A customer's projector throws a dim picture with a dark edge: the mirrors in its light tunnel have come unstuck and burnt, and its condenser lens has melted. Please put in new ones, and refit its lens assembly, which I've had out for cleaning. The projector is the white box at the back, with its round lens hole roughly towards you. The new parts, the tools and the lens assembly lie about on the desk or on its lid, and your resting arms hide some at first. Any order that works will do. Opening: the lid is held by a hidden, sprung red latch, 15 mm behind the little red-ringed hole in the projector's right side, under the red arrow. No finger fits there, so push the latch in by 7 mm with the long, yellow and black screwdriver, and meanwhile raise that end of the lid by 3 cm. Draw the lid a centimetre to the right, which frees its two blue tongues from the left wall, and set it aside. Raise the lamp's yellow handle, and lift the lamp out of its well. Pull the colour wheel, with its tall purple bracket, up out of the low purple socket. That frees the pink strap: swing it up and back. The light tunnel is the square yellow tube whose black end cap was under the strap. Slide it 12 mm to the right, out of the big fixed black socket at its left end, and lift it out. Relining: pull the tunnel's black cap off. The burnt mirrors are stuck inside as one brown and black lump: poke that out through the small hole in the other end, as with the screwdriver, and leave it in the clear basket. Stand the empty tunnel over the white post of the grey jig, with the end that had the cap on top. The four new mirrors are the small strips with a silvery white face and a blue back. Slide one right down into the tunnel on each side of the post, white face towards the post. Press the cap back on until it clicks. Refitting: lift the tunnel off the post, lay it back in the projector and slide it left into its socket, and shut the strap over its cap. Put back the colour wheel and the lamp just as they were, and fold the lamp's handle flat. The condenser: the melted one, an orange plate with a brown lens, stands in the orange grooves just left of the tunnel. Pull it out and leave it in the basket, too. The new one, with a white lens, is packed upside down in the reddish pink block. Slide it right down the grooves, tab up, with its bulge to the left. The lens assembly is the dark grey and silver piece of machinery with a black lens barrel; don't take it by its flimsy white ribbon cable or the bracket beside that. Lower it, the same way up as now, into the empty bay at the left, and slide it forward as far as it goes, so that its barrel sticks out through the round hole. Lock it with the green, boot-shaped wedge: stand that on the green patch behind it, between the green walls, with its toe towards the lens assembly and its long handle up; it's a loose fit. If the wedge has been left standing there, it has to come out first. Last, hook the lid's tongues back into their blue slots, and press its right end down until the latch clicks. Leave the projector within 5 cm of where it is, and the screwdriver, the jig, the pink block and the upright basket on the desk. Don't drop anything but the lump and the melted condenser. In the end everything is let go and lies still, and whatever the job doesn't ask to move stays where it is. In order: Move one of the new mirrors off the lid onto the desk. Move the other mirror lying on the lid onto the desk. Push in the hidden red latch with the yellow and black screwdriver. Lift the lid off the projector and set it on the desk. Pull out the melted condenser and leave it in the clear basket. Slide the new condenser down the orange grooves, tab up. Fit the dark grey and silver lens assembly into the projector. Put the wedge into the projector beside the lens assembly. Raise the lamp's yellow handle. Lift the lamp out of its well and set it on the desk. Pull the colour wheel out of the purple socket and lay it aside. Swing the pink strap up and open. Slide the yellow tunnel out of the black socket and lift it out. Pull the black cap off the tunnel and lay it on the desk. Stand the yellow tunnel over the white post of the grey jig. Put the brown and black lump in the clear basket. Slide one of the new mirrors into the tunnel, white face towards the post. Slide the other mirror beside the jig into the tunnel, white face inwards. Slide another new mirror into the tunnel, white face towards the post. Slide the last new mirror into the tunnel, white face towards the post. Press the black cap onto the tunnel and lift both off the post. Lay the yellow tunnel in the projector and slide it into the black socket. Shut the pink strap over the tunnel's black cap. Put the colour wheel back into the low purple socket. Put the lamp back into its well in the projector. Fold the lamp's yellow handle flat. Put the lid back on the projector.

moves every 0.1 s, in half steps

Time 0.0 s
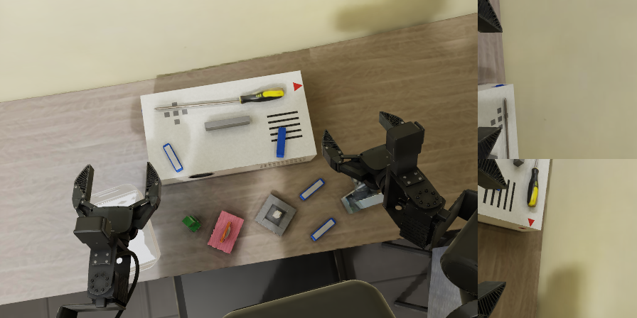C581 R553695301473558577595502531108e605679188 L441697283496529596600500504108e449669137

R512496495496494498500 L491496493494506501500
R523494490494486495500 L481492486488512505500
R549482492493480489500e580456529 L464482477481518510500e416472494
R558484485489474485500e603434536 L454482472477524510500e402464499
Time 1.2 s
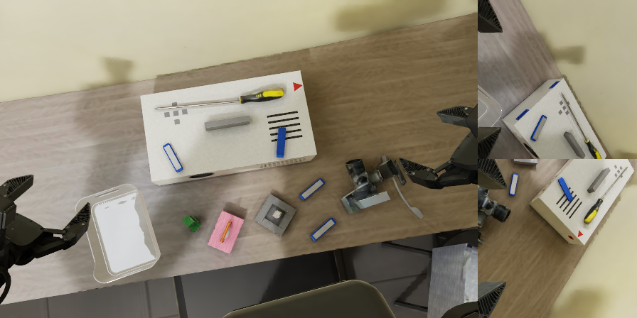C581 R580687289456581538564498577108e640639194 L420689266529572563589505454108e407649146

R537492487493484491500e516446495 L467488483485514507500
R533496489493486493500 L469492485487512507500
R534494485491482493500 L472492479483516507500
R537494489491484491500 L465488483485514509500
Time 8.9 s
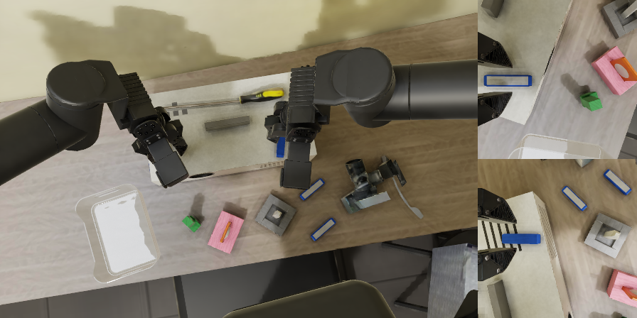C581 R522712293500600500401500511033e599610276 L462720285508598485413500451033e406615243

L500516498
L500516498
L500514498
L500512498
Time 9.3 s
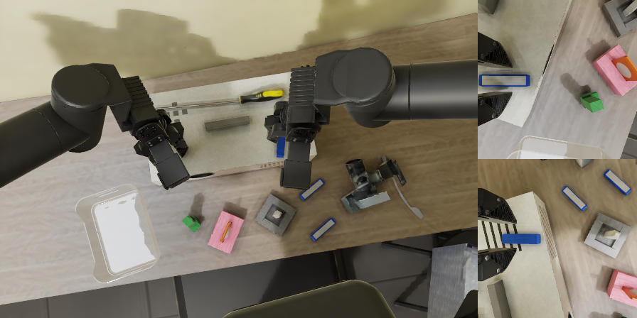C581 R522712293500600500401500511033e599610276 L462723285508598485413500451033e406616243

L500512500
L500514500
L500514500
L500508498
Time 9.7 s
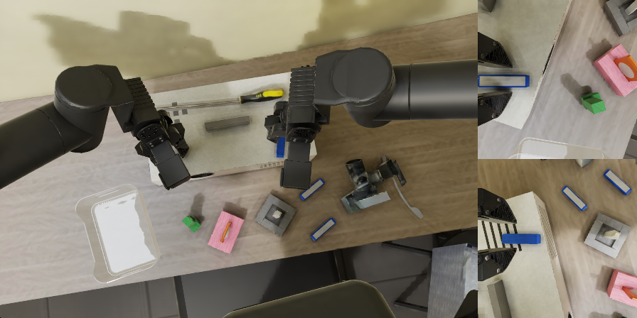C581 R522712293500600500401500511033e599610276 L463725285508598485413500451033e407617244

L500500500
hold
L500498500
hold
R500512498 L498498498
R500524496 L498498496
R501542492 L498498498500500500467
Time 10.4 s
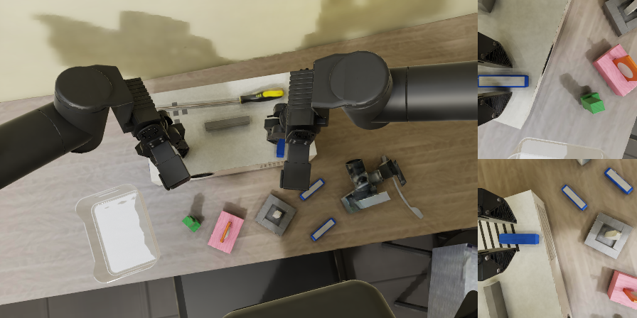C581 R522715293500600500401500511033e599611276 L463724285508598485413500451028e406617244

R501552492 L498500500500500500467
R503548492 L498484500500500500477
R503536494 L498470500500500500485
R500518498 L498462500500500498485
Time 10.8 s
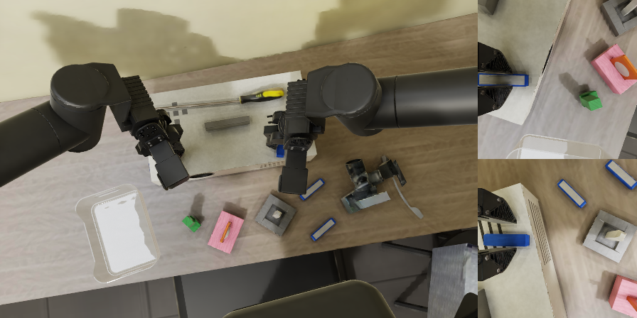C581 R522723292500600500401500511033e597615277 L462721284508598484412499452017e406615243

R498506498 L500466502500498498485
L500470502
L500476502
L500480502
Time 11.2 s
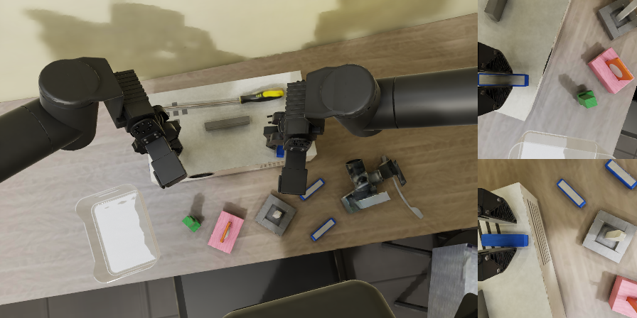C581 R522723292501600500401501511033e597615277 L462716284508598484413500451017e405613242

L500484500
L500484500
L500484500
L500484502
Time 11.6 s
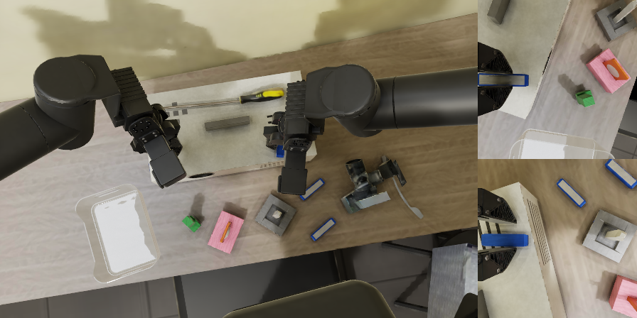C581 R522723292500600500401500511033e597615277 L462713284508598484413500451017e404611241

L500490502
L500494500
hold
hold
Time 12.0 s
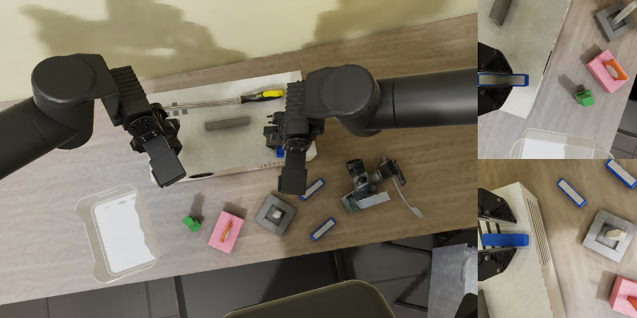C581 R522723292500600500401500511033e597615277 L462712284509598484413500451017e404611241

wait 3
R500502500
R500504500
R502508502
R502510502
R504512502
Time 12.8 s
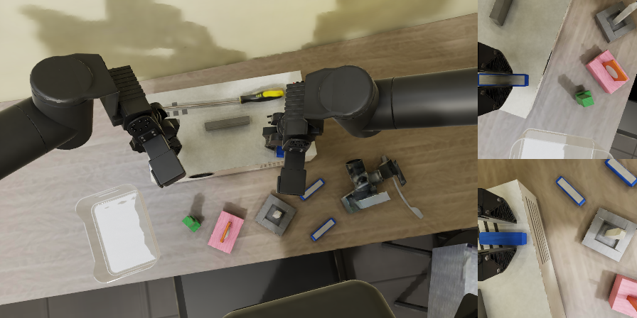C581 R522724292500600500401500511033e596616277 L462712284509598484413500451017e404611241

R504512502
R504508502
R500500500
hold
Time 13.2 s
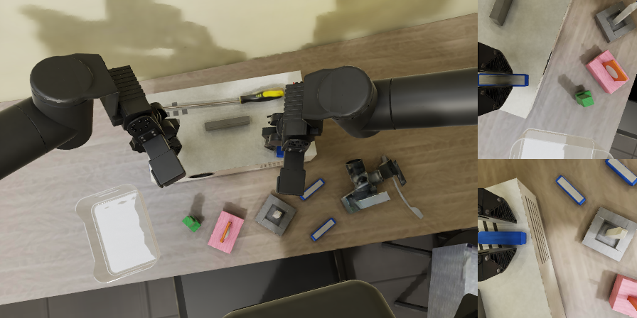C581 R521725292500600500401500511034e596616278 L462712284509598484413500451017e404611240

hold
hold
hold
R504500500 L477496492500492500490
R508498501 L451492482500484500490
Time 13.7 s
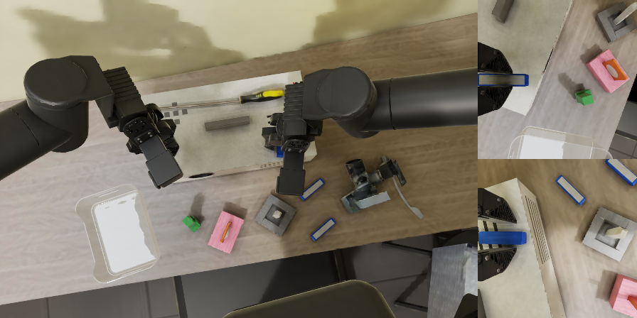C581 R522725292500600500401500511033e596616278 L459711283509598485415500448017e401611238

R508498501500500500467 L436490476500478500490
R504500502500500500467 L434488472500476500490
R502500502500500500477 L432488472500474500490
R502502500500500500485 L457492482500484500490
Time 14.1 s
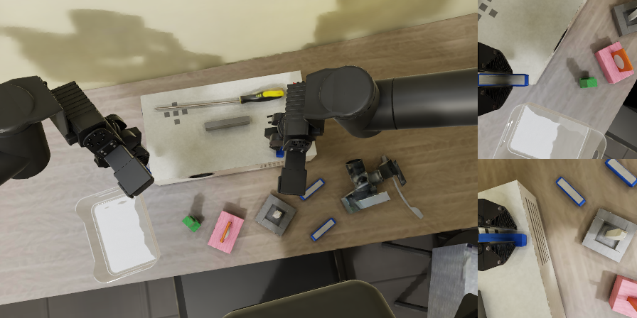C581 R522724292500600500401500511017e597616277 L447709278512598487425500434017e393610225

R502496502500500500485 L457496482500484500490
R502490502500500500485 L446496477500480500490
R502486502 L430496474500474502490
R500488502 L455496484502484500490
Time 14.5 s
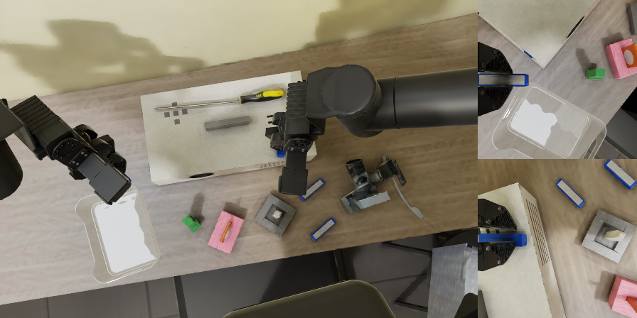C581 R522723292500600500401500511017e597615277 L436708274513598488435500424017e388611214

R504470504 L457500484502484500490
R507450507 L444500477500480500490
R507436513502502502490 L430502472500474500490
R503456508 L455502484500484500490
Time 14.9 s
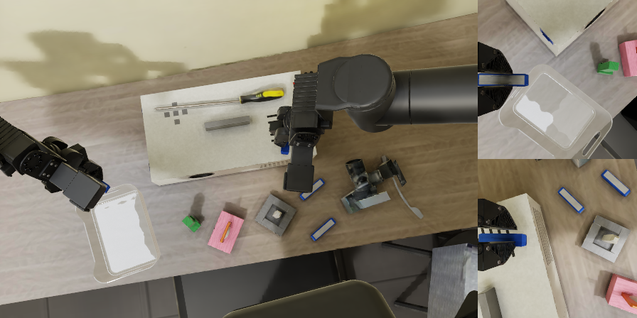C581 R524715292500600499401500512017e601611275 L425708270515598490446500416017e385614202

R524486518502510500490 L457504482500484500490
R550508525500516500490 L444506479500480500490
R566516530500520500490 L430510472500474500490
R544512522500512500490 L455506484500484500490
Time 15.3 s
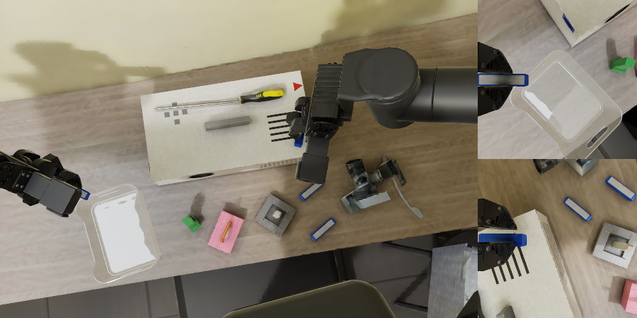C581 R532715296500600499402500521017e607611272 L415709265516598492458500409017e384617192

R542512522500512500490e519494488 L455510484500484500490
R552516527502516500490e526496484 L444514479500480502490
R565518532502520498490 L430520472500474502490
R542512522500514500490 L455512482500484500490
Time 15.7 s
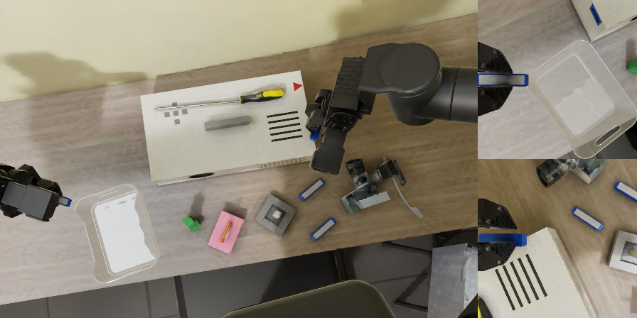C581 R542718301500600500405500531017e612611269 L404712261517598495471500404017e384621184

R542512522500514500490 L455516484500484500490
R552518525500516500490 L446522481500480500490
R566522528500518498490 L434528474500476500490
R544514520500512500490 L458520480500486500490
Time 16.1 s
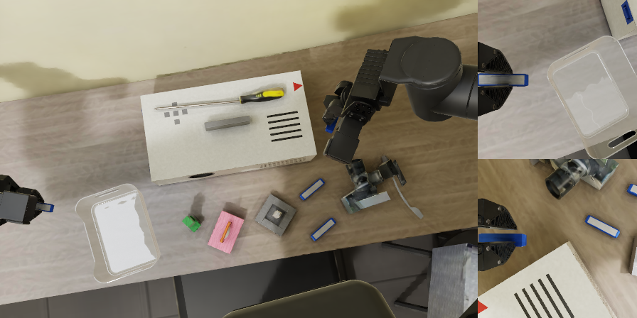C581 R551722305500600500409500541017e616612266 L394715257518598497485500401017e384623179

R542514520500512500490 L460522480500486502490
R552518525500516500490 L448530479500482502490
R566522528500520500490 L436538472500476500490
R545514518500514500490 L460526480500484500490
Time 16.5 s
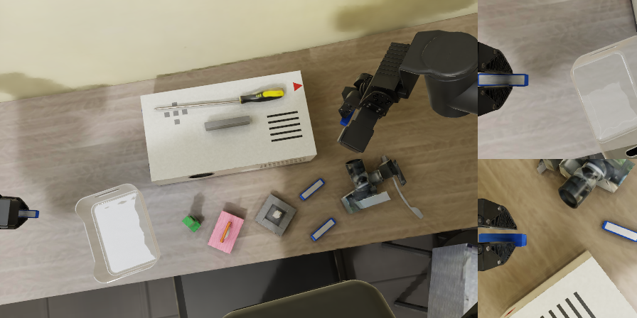C581 R561725310500600500414500550017e619614264 L384721254517598500497500400017e385624176

R545514518500514500490 L462528480498486500490
R552518525500516500490 L451534482500482500490
R566522528500520498490e509500493 L442542473498480500490
R543514518500512500490 L464530481498488500490
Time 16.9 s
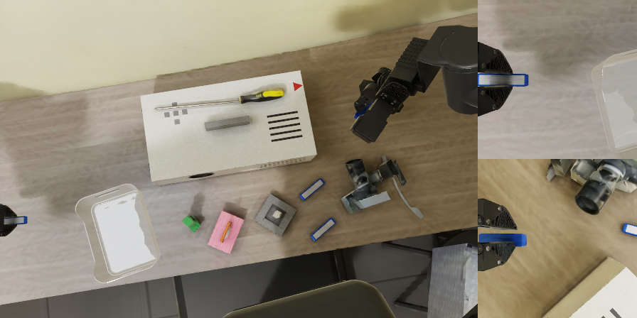C581 R571728313500600500419500559017e621615262 L375727250518598502509500400017e385624177

R544512520500512500490 L463532483498488502490
R554514527500516500490 L455540482500484500490
R568520528500520498490 L446550473498482500490
R545514518500512500490 L464534479498488502490
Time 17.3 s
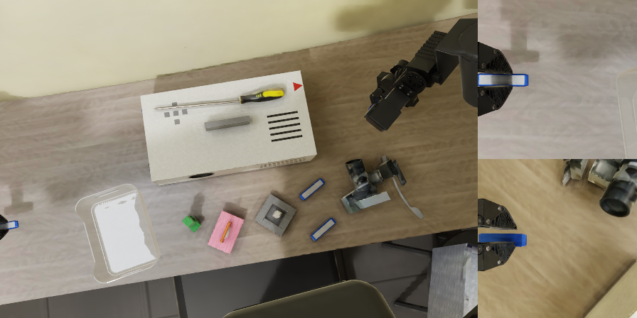C581 R580731318500600500426500567017e622616261 L367734247518598504520501402017e384624181

R545516518500512500490 L479534486498494502490
R556520525500518500490 L485542493500496500490
R568522530500520498490 L481550486496496502490
R568522528500520498490 L487540485
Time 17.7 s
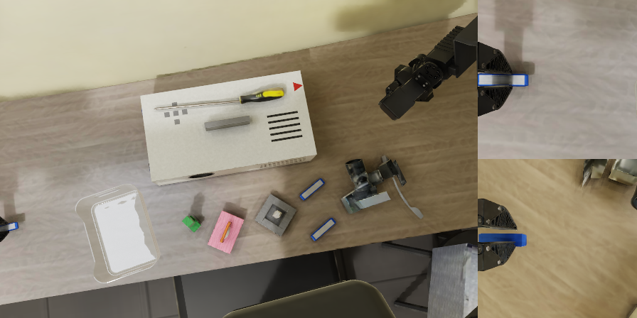C581 R591735323500600500434500575017e622618261 L363742246517598505525501403017e384623188

R564520528500518500490 L495528489
R558518525500516500490 L499520494
R542512520502512498490 L500514496
R523520512502508500490 L500508496
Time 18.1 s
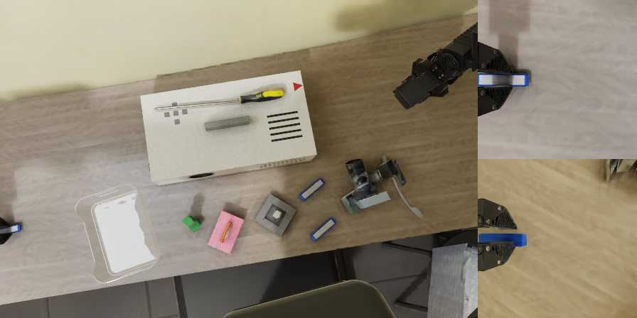C581 R600738327500600500442500581017e621620262 L363745245517599504525500403017e384623192

R513526507
R512528503
R510522505500502500490
R508516505
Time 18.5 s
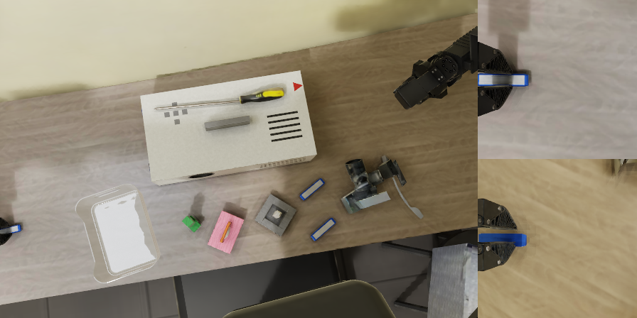C581 R603743328500600500443500582017e619624264 L363746245517599504524500403017e384623193

R506510505500502500490
R504510502
R500512502
R500514502
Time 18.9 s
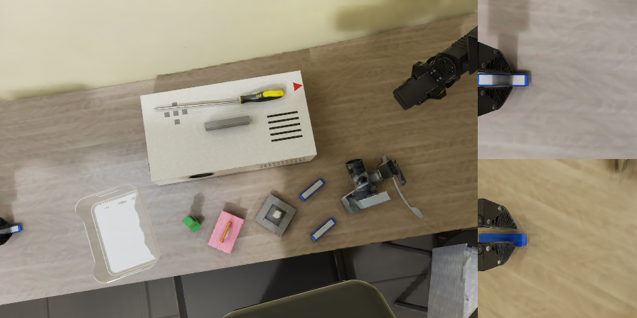C581 R603745328500600500444500583017e618625264 L363746245517599504524500403017e384623193

R500512502
R502506502
hold
hold
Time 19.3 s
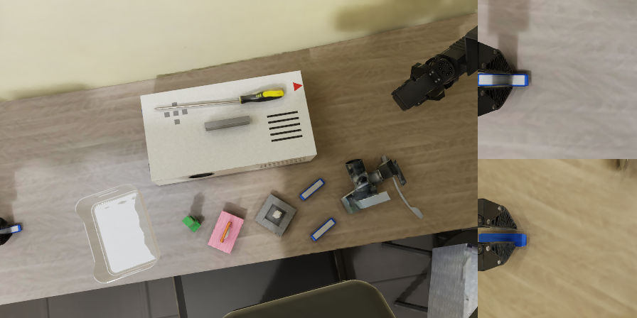C581 R603747328500600500444500583017e617626265 L363746245517599504524500403017e384623193

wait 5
R500500500500500500514 L500500500500500500514
R500500500500500500513 L500500500500500500512
R500500500500500500510 L500500500500500500510
hold
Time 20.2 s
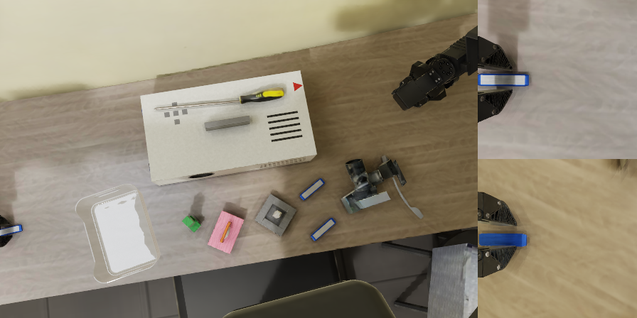C581 R603747328500600500444500583027e617626265 L363746245517599504524500403027e384623192

hold
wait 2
R500484500 L498488500
R500466500 L496476500
R502438502 L494458501
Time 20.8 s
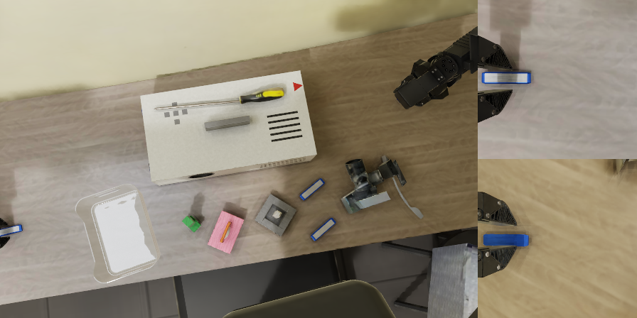C581 R603742328500600499444500583027e619624263 L362743244517599503524499403027e384623189

R502422504 L492444503
R470422503500504504523 L493428509
R440428499499508508523 L493418511
R422452497497508510517 L497446514506498499500
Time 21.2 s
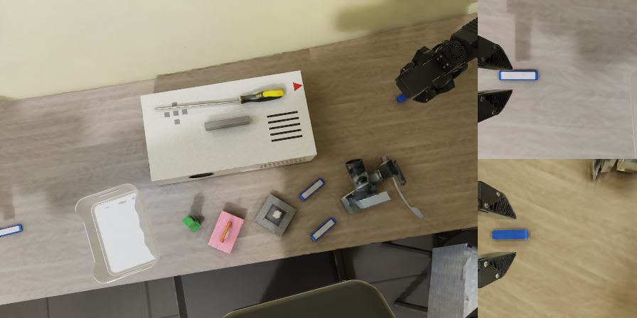C581 R596729327496600498448500585046e623617260 L361730244517599503524499403027e385625177

R424472497497510510506 L497478514
R424484493497508510500
R454488494497504506500
R456488496497504506500
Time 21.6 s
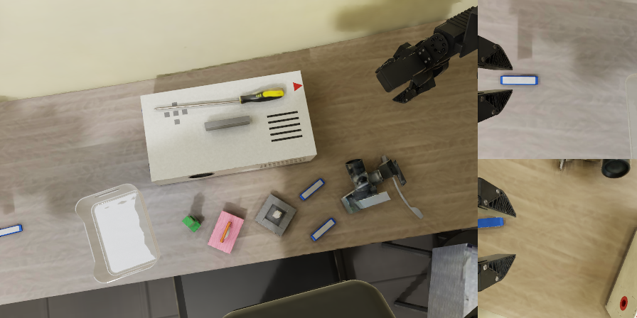C581 R584725326491599496453499588050e622616261 L361729245517598504524500403027e385625176

R442486495497508508500
R424484493497508510500
R454490496497504506500
R454490496497504506500e487490513
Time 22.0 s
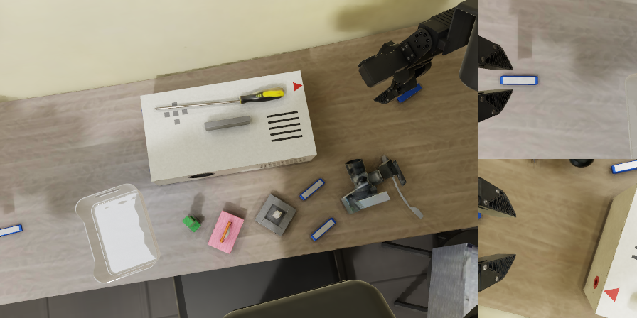C581 R573723326485599495457498590050e620615263 L361728245517598504524500403027e385625176

R440488493497508508500
R428484493497506508500
R456490496497504506500
R454490496497504506500
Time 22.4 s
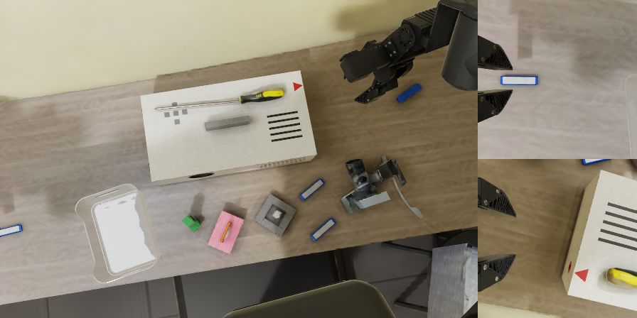C581 R561721325479598494462498592050e617614265 L361728245517598504524500403027e385625176

R443490491495508508500
R425486489495508510500
R456492494497504506500
R456492494497504506500
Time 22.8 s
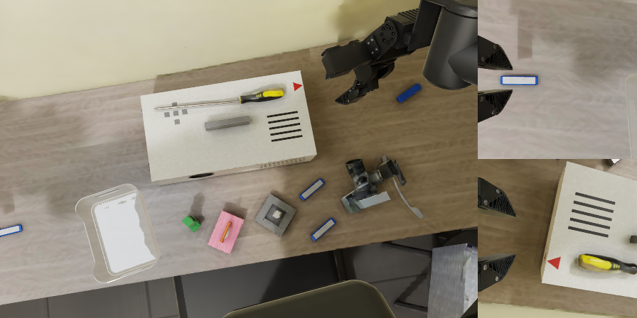C581 R550718324474596493467498594050e614614268 L361728245517598504524500403027e385625176

R442490493497508508500
R424484491497508510500
R455492492498504504500
R457492492498504504500
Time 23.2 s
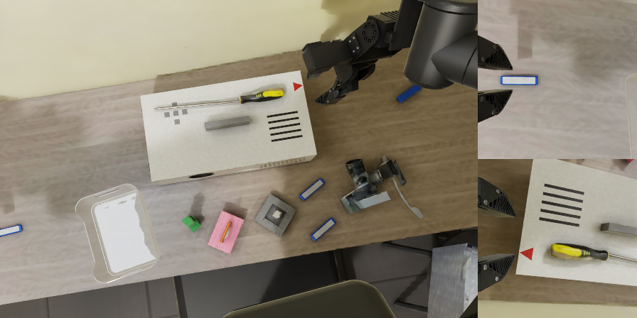C581 R539716323469595493472498596050e611614270 L361728245517598504524500403027e385625176

R443490491495508508500
R431486490495506510500
R456492494497504506500
R466494495500504504500
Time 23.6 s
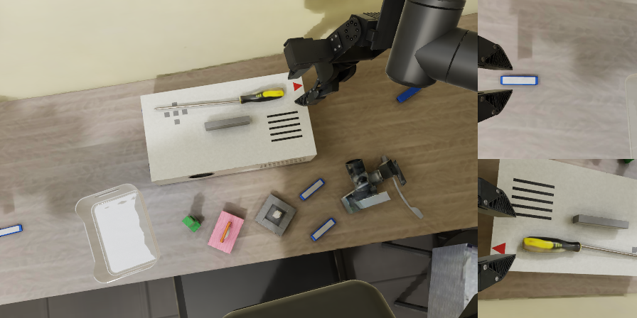C581 R529714322463593492477499597050e607614272 L361728245517598504524500403027e385625176

R466496495498504504500
R465494493498502504500
R474496498498504504500
R480496496
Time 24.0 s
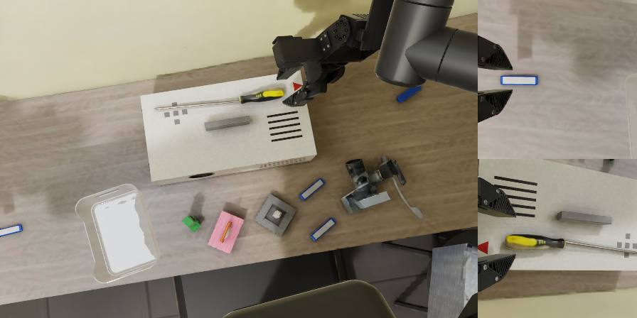C581 R522713321460591492479500598050e605615273 L361728245517598504524500403027e385625176

R484498497
R486498499500502502500
R486498499
R488500497498502502500e491494505
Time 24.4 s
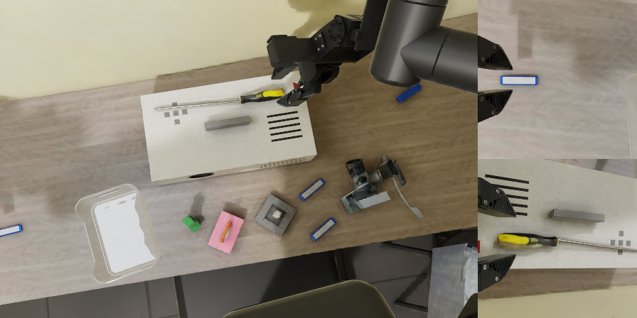C581 R519712320459591492480500598050e604615274 L361728245517598504524500403027e385625176

R486498497
R494498501
hold
hold
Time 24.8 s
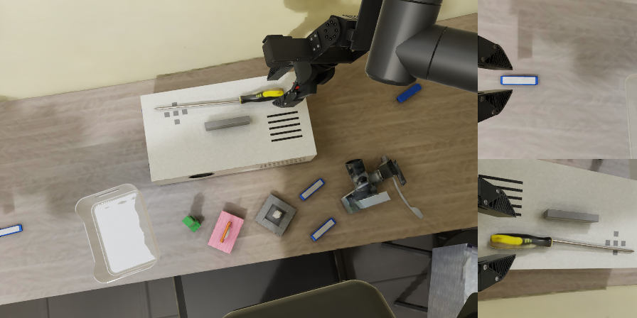C581 R518712320458591491481500598050e602614275 L361728245517598504524500403027e385625176

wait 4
R494508499 L523498510500500502505
R486516499 L546494520500502502505
R480524496500502500500 L566490530
R480528496 L567490532500502502500
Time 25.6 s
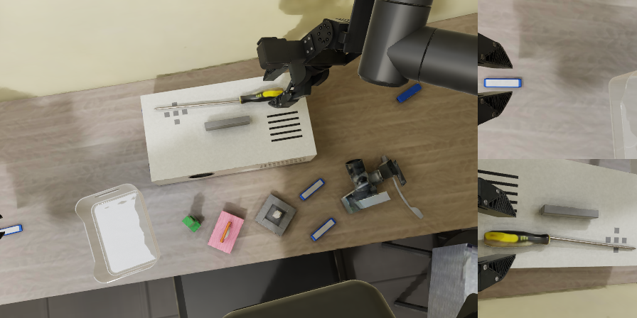C581 R515715321459591493482500598050e600615276 L370727249516599504524500403032e386626174

R480528494 L569490532
R488518495 L544494520
R488516495 L542494520500502502500
R488520497 L554492525500502504500
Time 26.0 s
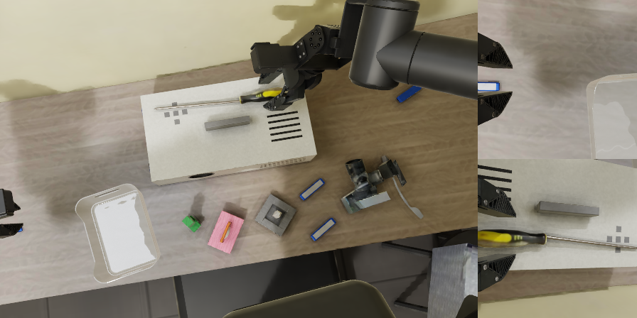C581 R513719320459591493482500598050e598618277 L380726253515599503524500403032e386626174

R486524495 L571490533500506504500
R492516495 L546494520
R494512497 L546494520
R494510497 L556494525
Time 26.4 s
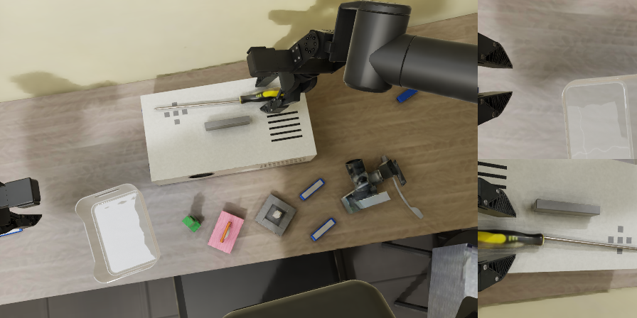C581 R511722320459591492482500598050e596620277 L391724258513599503523500403032e385624178

R492512497 L569490532500504502500
R494508497 L544494520
R498504498500500500460 L545494518500502504500
R498500498500500500460 L556494523
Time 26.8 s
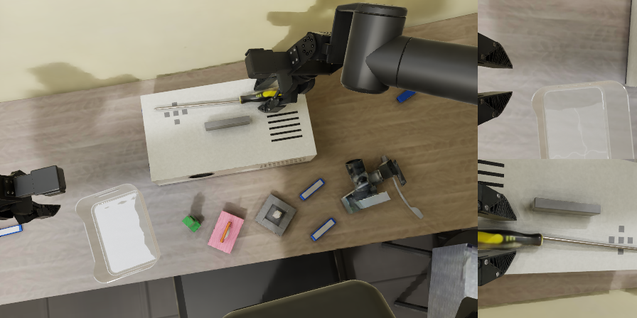C581 R511723320459591493482500598034e596620278 L401723263512599503523500403032e384621185

R498500498500498500460 L572490531
R498500498500498500475 L543494518500504502500
R498484498500500502475 L543496518
R498468498500500502475 L556494525500502504500
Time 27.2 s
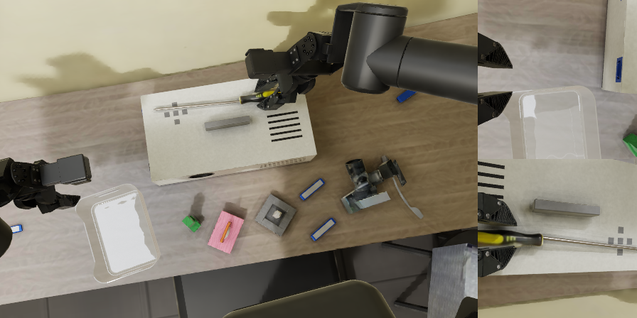C581 R511722319459591492482500598027e596620277 L412721268511599503522500403032e384617194

R498456500 L568490530500504504500
R496468502 L543494518
R508460503 L543496518500504502500
R520448502 L556496523
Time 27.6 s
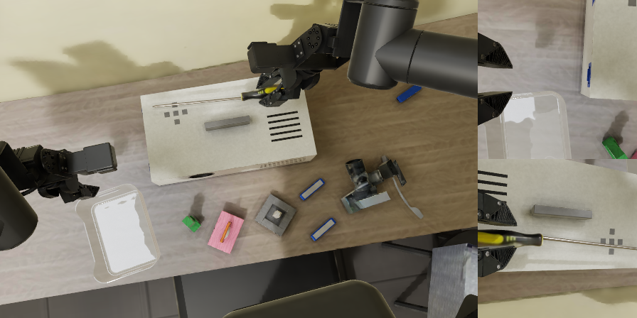C581 R512714319459591492482500598027e599616277 L422720272510600502521500402032e385613206

R525436508 L570490530500504504500
R515456507 L543496518
R533476509506498501490 L545496518
R555486509512498501490 L554496523498502502500
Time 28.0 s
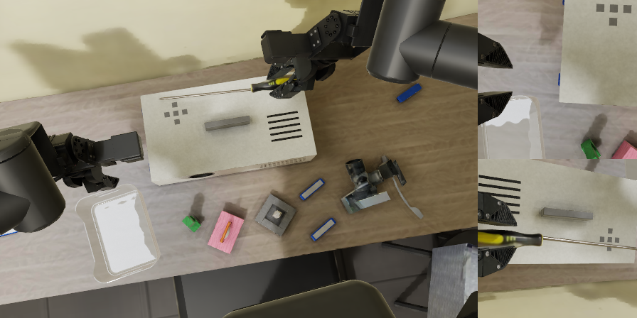C581 R519707322458591495481497598027e604612274 L433719277508600502521500402032e389611217

R571486515512498503490 L567490532
R543488508508498503490 L542494522
R545494508508500501490 L542496520500502504500
R555496509510498503490 L554496523
